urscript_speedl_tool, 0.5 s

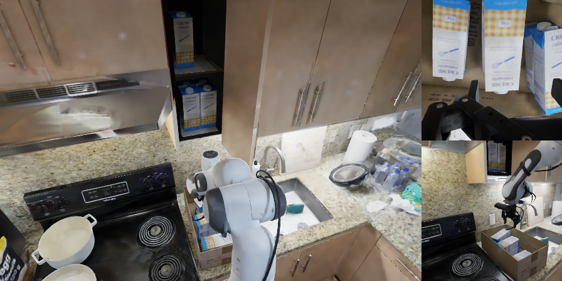R 0 973 835, 1 100 7, -41 -6 91, 86. Camera 1198, 0 57 82, 100 1 0

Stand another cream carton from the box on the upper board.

speedl(in_tool([-0.005, 0.006, 0.168, 0.08, 0.20, 0.02]), a=5)
rq_move(0)
